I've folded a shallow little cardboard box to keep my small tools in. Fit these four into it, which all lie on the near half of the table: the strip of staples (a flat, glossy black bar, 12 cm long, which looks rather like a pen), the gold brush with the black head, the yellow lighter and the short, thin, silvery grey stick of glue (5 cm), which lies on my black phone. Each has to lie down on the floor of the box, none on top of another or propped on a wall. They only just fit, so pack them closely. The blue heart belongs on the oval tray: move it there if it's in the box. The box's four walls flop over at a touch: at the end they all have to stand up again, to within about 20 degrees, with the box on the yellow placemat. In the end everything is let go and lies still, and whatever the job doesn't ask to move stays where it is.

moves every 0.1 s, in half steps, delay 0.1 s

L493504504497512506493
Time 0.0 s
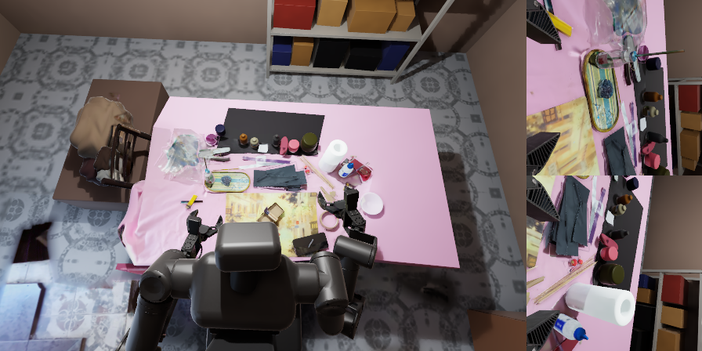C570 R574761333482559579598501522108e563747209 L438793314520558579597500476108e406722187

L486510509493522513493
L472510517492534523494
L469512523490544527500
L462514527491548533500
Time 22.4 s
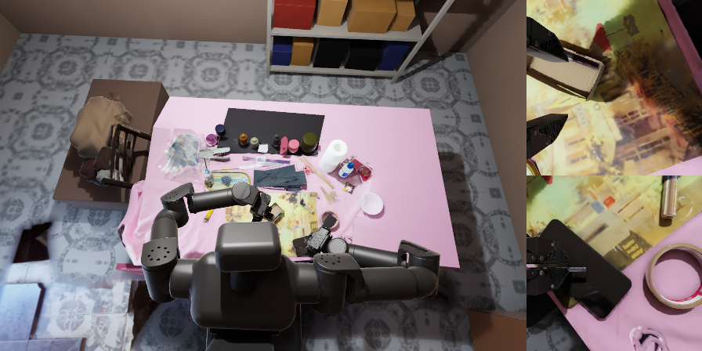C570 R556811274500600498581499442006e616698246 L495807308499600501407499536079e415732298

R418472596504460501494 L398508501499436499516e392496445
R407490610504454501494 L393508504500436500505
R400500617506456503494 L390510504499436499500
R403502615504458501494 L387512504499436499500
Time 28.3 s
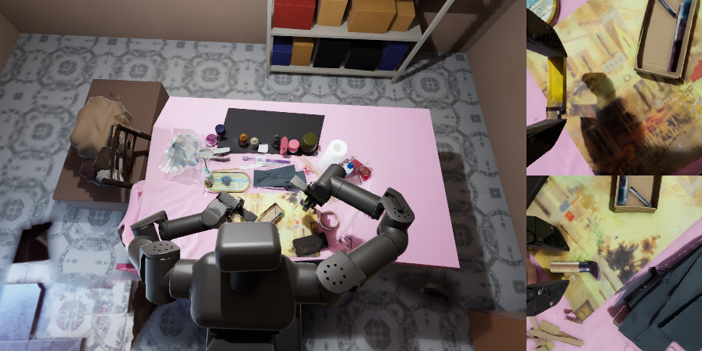C570 R557808323500600500565500576041e603700281 L469809313500600500442500419082e394739276

L622508504500520500490
L617508505500520500490e597506552
L610506504500518500490e593496551
Re499486507 L586502509503514500490
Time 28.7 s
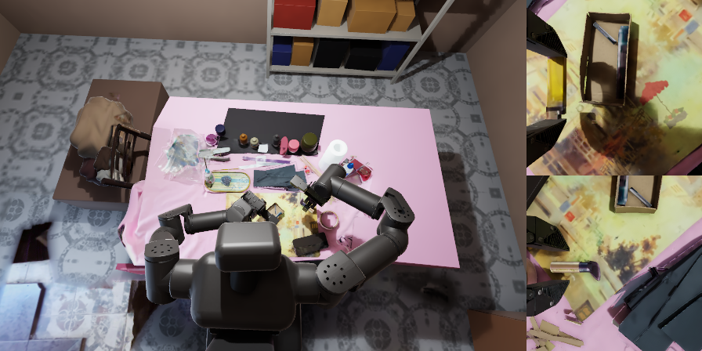C570 R557808323500600500565500576041e603700281 L493811312500600499431499427082e414744284

Re499486507 L567502506503510500490
L533502504
L513498501e510492513
Le500492511
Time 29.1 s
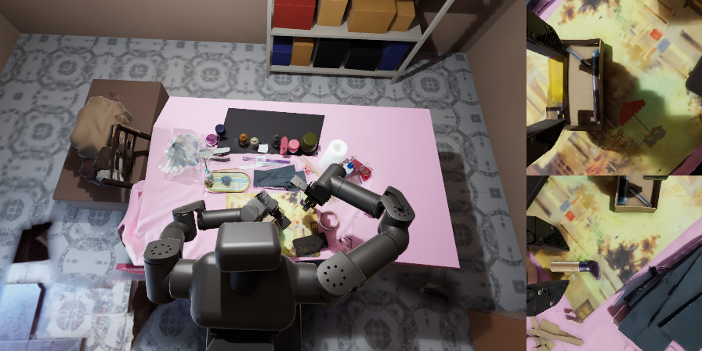C570 R557808323500600500565500576041e603698282 L504812312500600500427500432082e424743288

L500498506
L500498503
hold
hold
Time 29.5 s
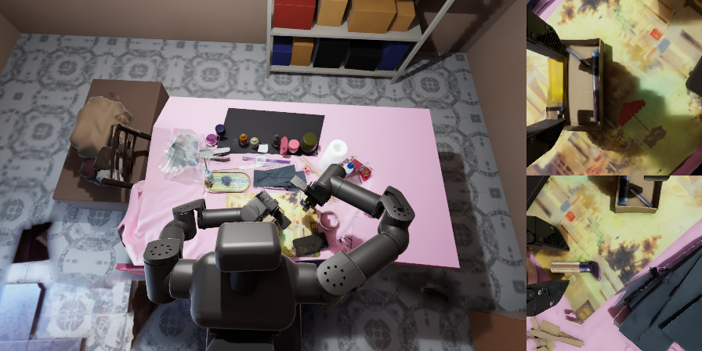C570 R557808323500600499565500576041e603698282 L504812313500600500427500432082e424743289

hold
L503506500
L506514497
R497510497 L504524496
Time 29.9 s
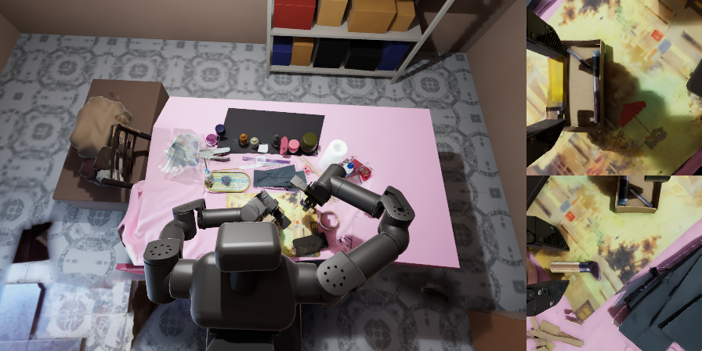C570 R557808323500600499565500576041e603698282 L505812313500600500427500432082e424743289

R496518496 L503530494e504496507
R498530493 L500530494e504494510
R500538494 L499522501
R500538492 L500518500
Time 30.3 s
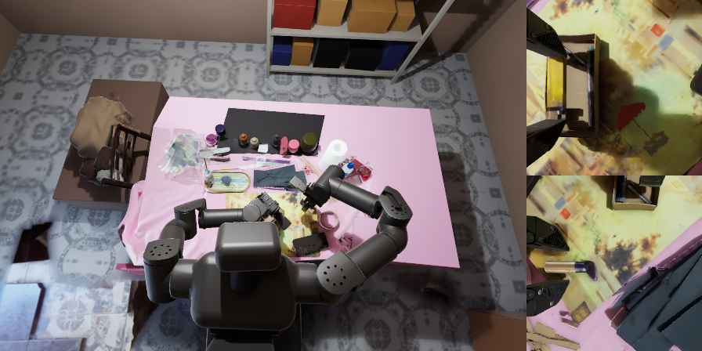C570 R557812323500600500565500576041e602700283 L505817313500600500427500432083e425742290

R500534492 L503516497
R500526494 L500510497
R500522494 L497506500
R500514494 L497504500500500500514e499492513
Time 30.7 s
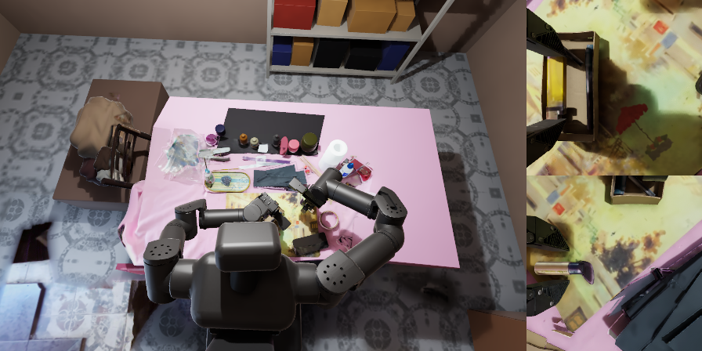C570 R557817323500600500565500576041e600702283 L505820313500600500427500432083e425743290

R500510494 L497504500500498500505e499490513
R500506497
R501504496
R501502496
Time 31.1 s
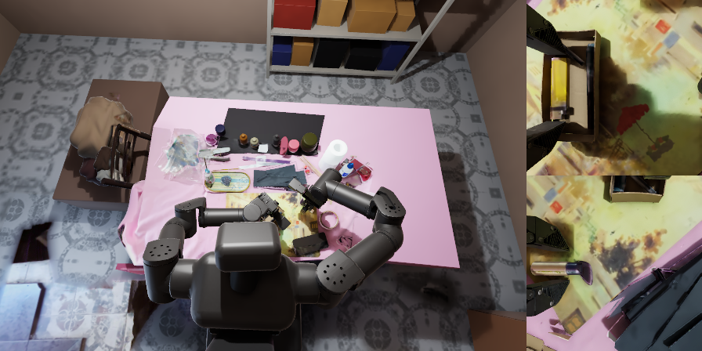C570 R557819323500600500565500576041e600703284 L504820313500600500428500431088e425741291

R501502496
R501502496
R500502497
hold
hold
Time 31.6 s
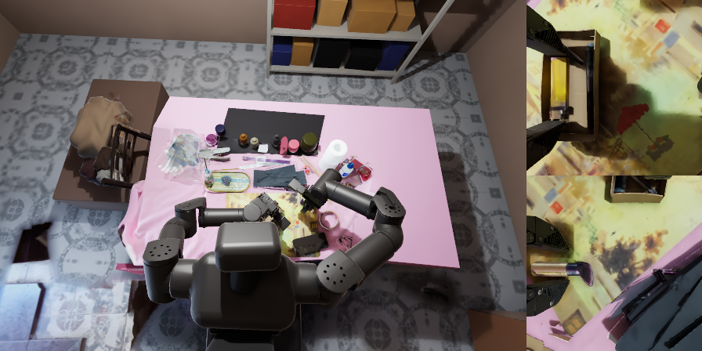C570 R557819322500600500565500576041e600703284 L504820313500600500428500431087e425741291

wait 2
R500500500500502500466 L500490500
R500500500500502500466 L500480500
R500500500500500500475 L501470501
R500500500501500499489 L501466501
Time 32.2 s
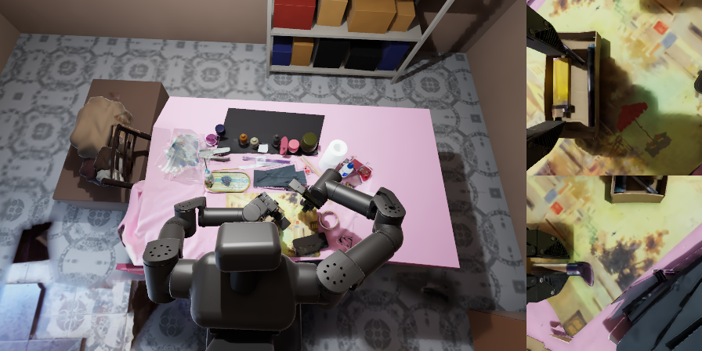C570 R557819322500600499565500576019e600703283 L504818313500600500428500431087e424741292

R500486500501500499489 L480448503500498500500
R499474499500500500489 L459434502500494500500e457468528
R500458506 L428438505501488499500e427462524
R502450507 L404448501503488500500
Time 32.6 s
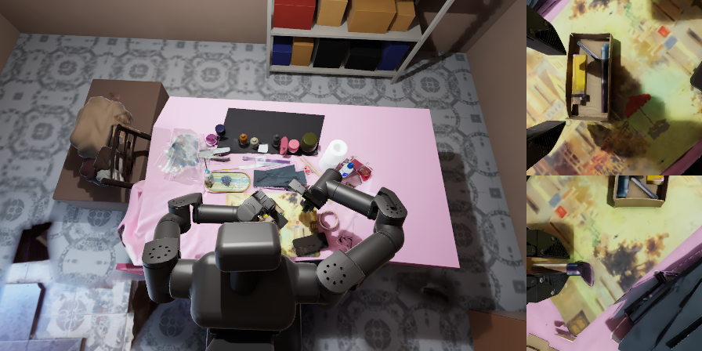C570 R557816321501600499565500576019e601702283 L498807313500600499430499428087e417737294

R476454502501480501490 L384474496500488500500
R453458494501460501490 L384490493500490500500
R433472485501444501490 L380498495500490500500e392460465
R430484483503436500490 L384498493500490500500e395452459
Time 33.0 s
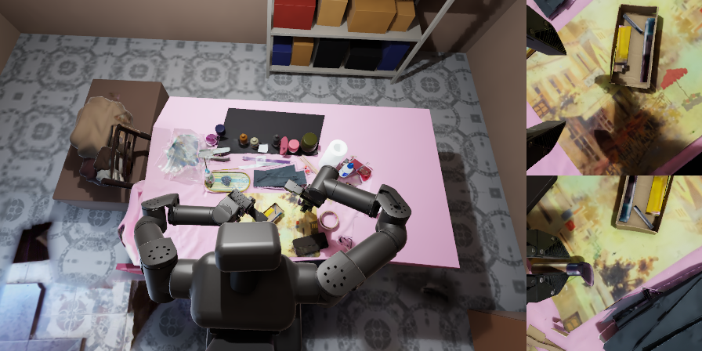C570 R551808320500600499550501587019e600698285 L475803312500600500437500423087e397730291

R423496473500434500490 L378498496500488500500
R419500471500434500490 L383498495500488500500
R413502472500434500490 L384498496500488500500
R410504472501434499490 L391498495500490500500
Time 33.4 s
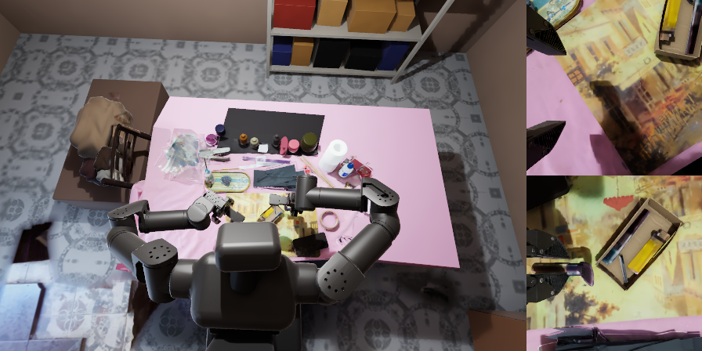C570 R535807316500600500505500600019e593695294 L450803311500600500443500418087e377720280

R419504474501432499490 L411498497501492501500
R426504476500432500490 L435498498500494500500
R435504478501436499490e433476543 L469498498
R435504478501438499490e428480539 L489498503
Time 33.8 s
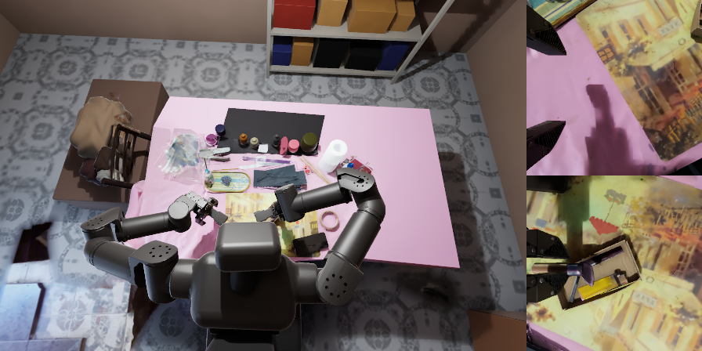C570 R518808311499600500458500591019e579690305 L434802310500600500448500415087e366710271

R443504478499452499490
R457502489501464499490
R479500499503482500490
R496500501
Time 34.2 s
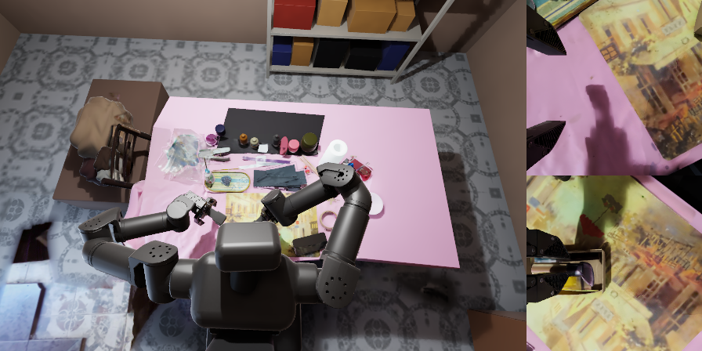C570 R507809307500600500432500573019e568687310 L433802310500600500448500415087e366709270

hold
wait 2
R499504499
R496512496501498499490
R497522494
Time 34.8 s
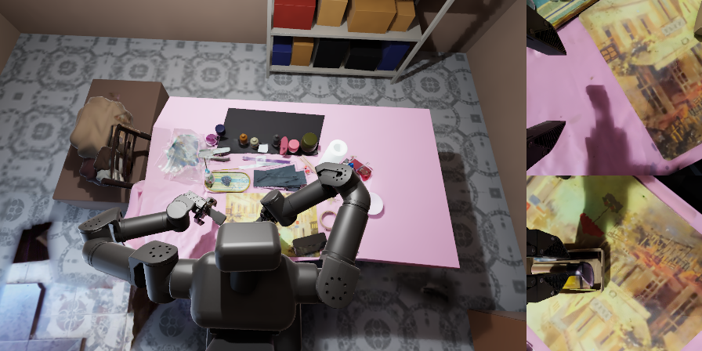C570 R507809307500600500431500573019e567687311 L433802310500600500448500415087e366709270

R499528496
R500526497
R500522497
R500518497
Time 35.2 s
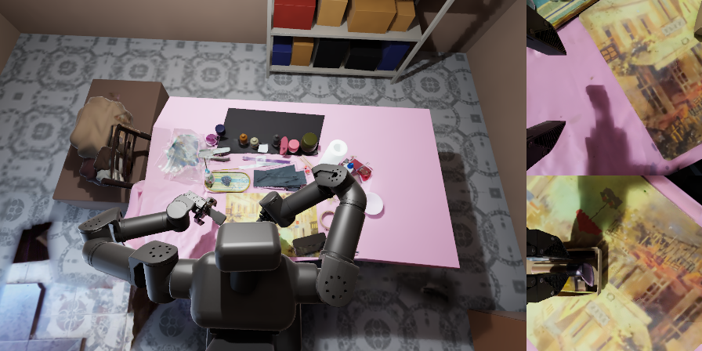C570 R507814307501600501431500572019e565690311 L433802310500600500448500415087e366709270

R500516497
R499510496e507516496
R499506496e508514494
R497502497499500501514
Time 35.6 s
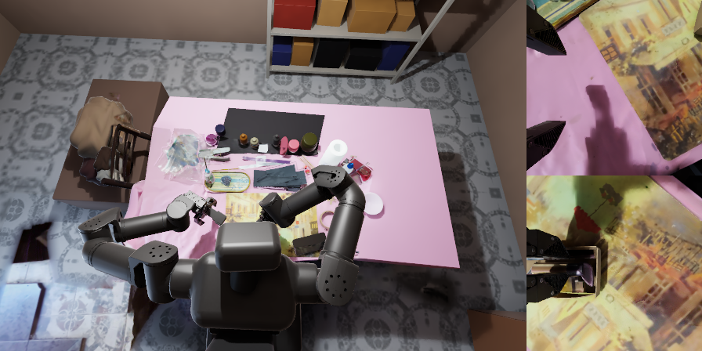C570 R507816307501600501430500572019e565693311 L433802310500600500448500415087e366709270

R494500500499500501505
hold
hold
hold
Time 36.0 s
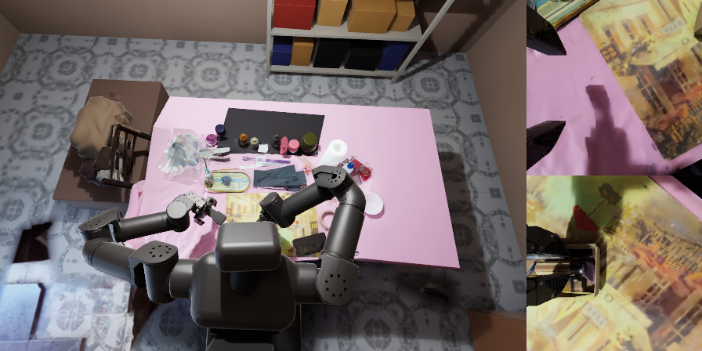C570 R506816307500600500430500572025e566693310 L433802310500600500448500415087e366709270

hold
R500492500
R501482499
R500472500
R500468503
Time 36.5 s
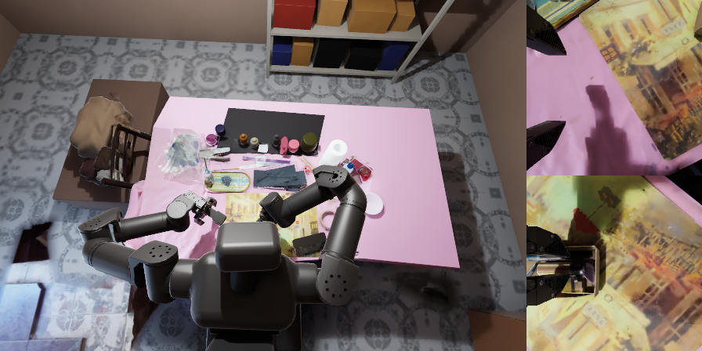C570 R506814306500600500431500572024e567692310 L433802310500600500448500415087e366709270

R516454521500500500540
R533444538500500500540
R559458568503502500540
R578480584503500500527
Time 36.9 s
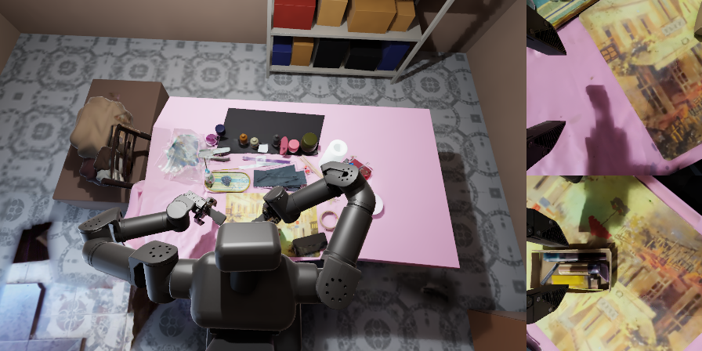C570 R510806310500600499430501572058e572684309 L433802310500600500448500415087e366709270

R589494589503502497516e560474469
R586496584503504497507e553486471
R566500564
R552500553
